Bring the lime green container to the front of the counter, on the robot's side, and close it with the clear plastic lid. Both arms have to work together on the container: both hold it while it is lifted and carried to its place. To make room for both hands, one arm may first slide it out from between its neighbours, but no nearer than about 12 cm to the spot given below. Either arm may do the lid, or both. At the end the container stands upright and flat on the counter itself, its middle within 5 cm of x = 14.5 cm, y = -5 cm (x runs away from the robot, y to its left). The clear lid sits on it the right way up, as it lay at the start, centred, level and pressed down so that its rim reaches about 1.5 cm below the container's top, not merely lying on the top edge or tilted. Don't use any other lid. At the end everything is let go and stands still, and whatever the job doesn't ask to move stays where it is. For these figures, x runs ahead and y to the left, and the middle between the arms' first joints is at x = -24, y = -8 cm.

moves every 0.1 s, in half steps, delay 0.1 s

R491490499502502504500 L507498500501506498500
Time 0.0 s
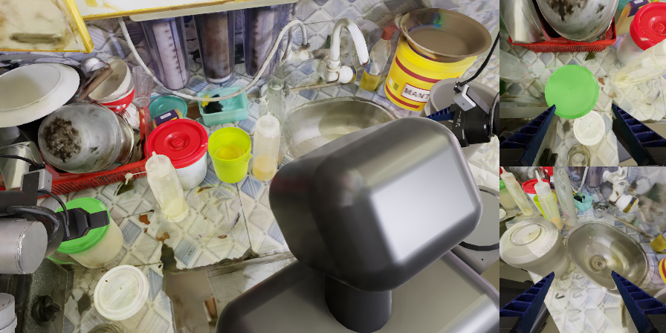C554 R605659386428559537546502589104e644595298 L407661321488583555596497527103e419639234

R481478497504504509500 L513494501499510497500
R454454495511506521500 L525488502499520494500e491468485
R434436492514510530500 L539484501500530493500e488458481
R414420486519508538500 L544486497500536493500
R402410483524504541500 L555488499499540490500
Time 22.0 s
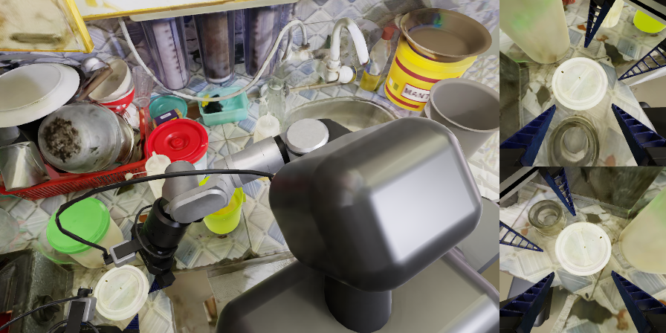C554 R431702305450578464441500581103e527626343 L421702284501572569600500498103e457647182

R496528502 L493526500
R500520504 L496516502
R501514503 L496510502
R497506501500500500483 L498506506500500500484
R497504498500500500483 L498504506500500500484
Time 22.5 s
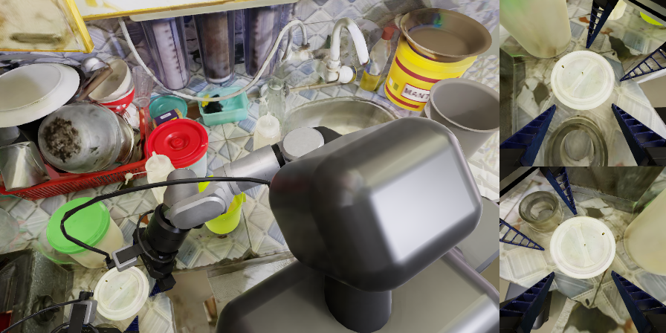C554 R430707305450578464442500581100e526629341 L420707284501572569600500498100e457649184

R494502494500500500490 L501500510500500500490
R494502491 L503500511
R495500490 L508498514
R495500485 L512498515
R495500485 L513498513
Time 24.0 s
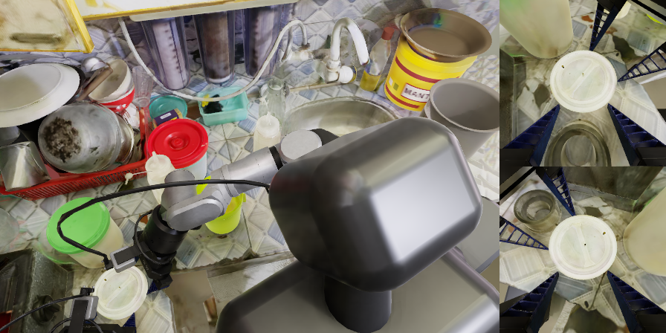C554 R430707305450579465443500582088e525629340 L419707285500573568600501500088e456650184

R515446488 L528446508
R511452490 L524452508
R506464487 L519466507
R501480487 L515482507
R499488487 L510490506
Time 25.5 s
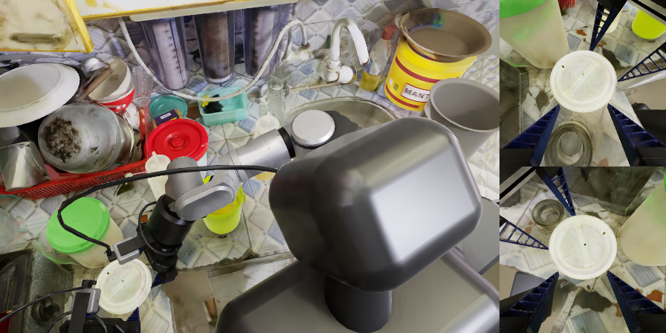C554 R435698307450579466443500582088e530622346 L424698287500573568600500499088e455647184

R541482533500506500500 L548482556505512496500
R547474539503508499500 L553474562505514496500
R549462538504510498500 L556464561505516496500
R551452535502510497500 L557456560506518494500
R550444529502510497500e547460527 L556446554507518493500
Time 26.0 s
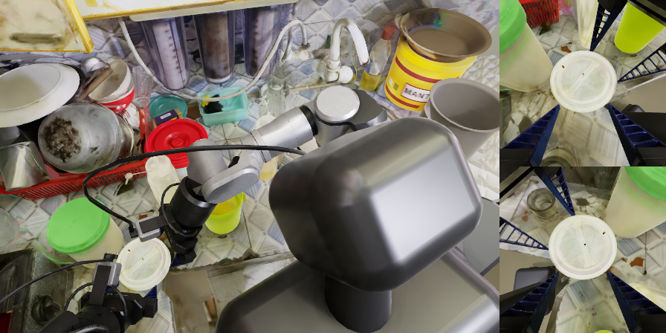C554 R447692319449582473452500588087e541614355 L434693300509571570599498490088e446649190

R549438524505512496500e544460520 L553442550507518493500
R546432517507512497500 L551440544509520494500
R544428513507514497500 L548438540509520494500
R544430509508516498500 L550438536510522495500
R547430508510516499500 L551440535512524496500
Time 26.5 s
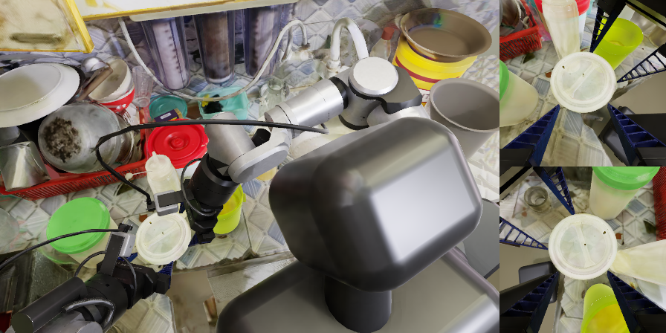C554 R461678327451586485466497594087e552602360 L446679311523566571596493475088e436648200

R552438507511518502500 L555446537513526499500
R556446509510522506500 L558452539513528501500
R558464513508520510500e560482510 L562466544510530504500
R558478520507520511500e567500514 L565478548506528506500
R553494524500516512500 L562488551502524508500
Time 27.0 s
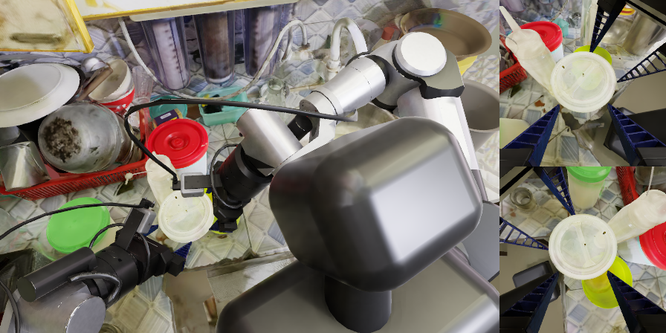C554 R476666333448585503488488599088e566592361 L458669321538561570589498454088e428646212

R548502528494512513500 L557494552496520510500
R537508531490508512500 L549498550492516509500
R532512532488504511500 L546500548490512508500
R524512529486502510500 L539500543490508505500
R517510525487500509500e558528498 L535498538491506504500
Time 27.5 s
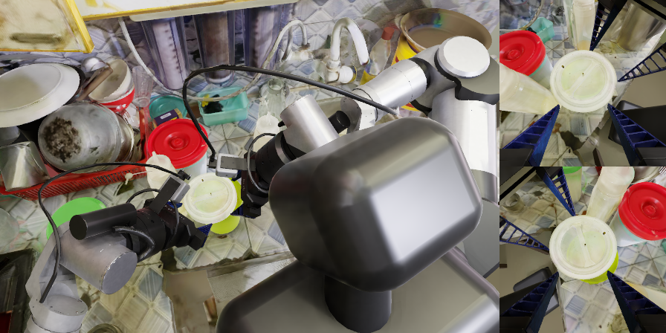C554 R488668343442581505499494600088e585595363 L468670333540569560582502443088e421643234

R508504517489500507500e539522498 L526494530494504501500
R501500510491500506500 L521492520496502500500
R496496500497498505500 L514494511
R494494494 L511494505
R492494490 L511494502
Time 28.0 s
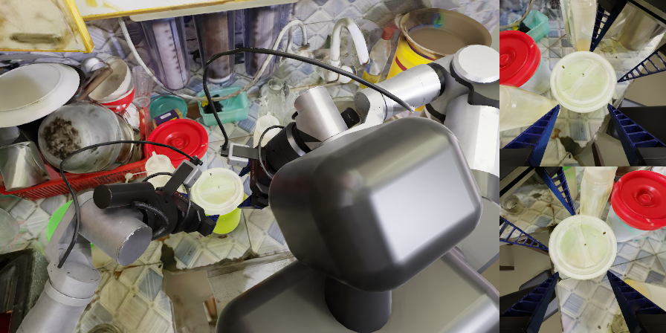C554 R491670348439580501501500600088e594599362 L471670338539573556582500443088e420642246

R492494490 L511494502
R492494490 L511494502
R492494490 L511494502
R492494490 L511494502
R492494490 L511494502
R492496490 L510496504
R493500493 L510500504
R492502490 L511502502
R492502490 L511502502
R492502490 L511502502
R492502490 L511504502
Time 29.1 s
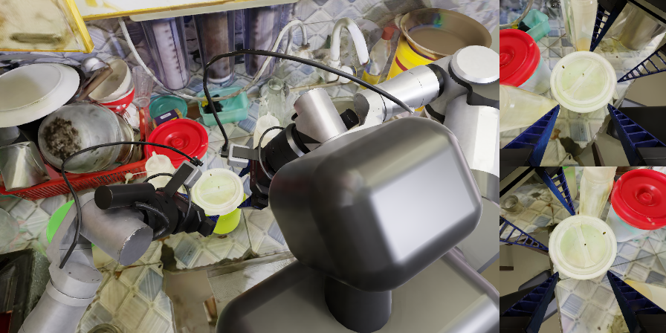C554 R491671348439580501501499600088e593600362 L471671338539573556582500443088e421643246

R492502490 L511504502
R492502490 L511502502
R492502490 L509502501
R492502490 L509504501
R492502490 L511504502
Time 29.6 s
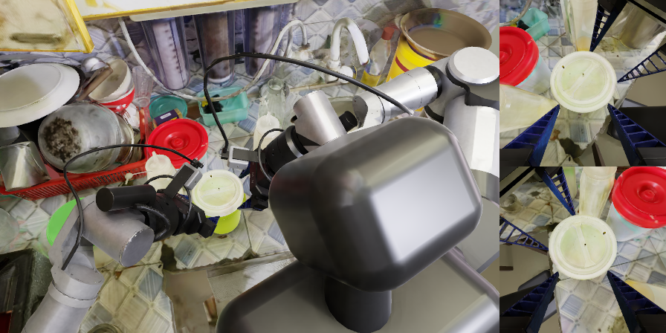C554 R491673348439579501501500600088e593600362 L471673338539573556582500443088e421644245

R492502490 L511504502
R492502490 L511504502
R492502490 L511504502
R492502490 L509502501
R492502490 L509502501
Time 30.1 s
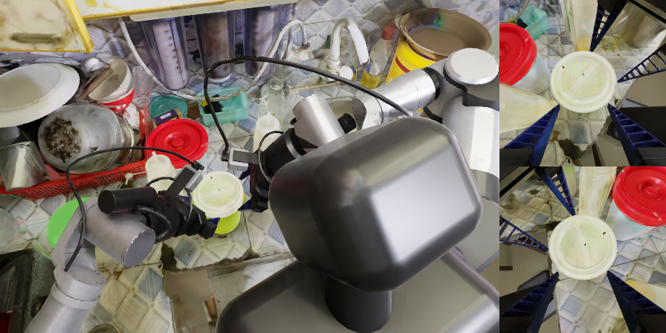C554 R491675348439580501501500600088e593601363 L471675338539573556582500443088e421645245

R492502490 L511504502
R492502490 L511504502
R492502490 L511504502
R492502490 L509502501
R492502490 L509504501
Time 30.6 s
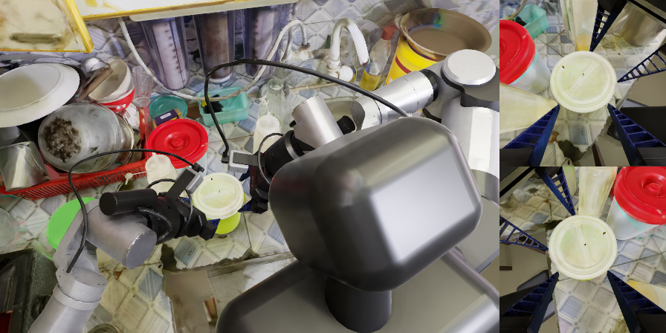C554 R491677348439580501501499600088e593602363 L471676338539573556582500443088e422645244

R493502489 L510502499
R493500489 L512500500
R494500487 L512500500
R494500487 L512500500
R494500487 L513500499
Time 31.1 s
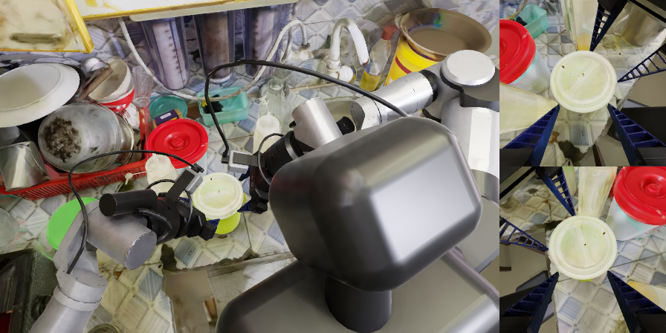C554 R491677349439579501501499600088e593602363 L471677339539573556582501443088e422646244

R494500487 L513500499
R496500488 L513500499
R496500488 L513500499
R494500487 L513500499
R500500488497496501516 L509500494501504498515
R505500489497496501516 L506500490501504498515
R510496495499498502509 L499494487499502497509
R514494500 L488492490
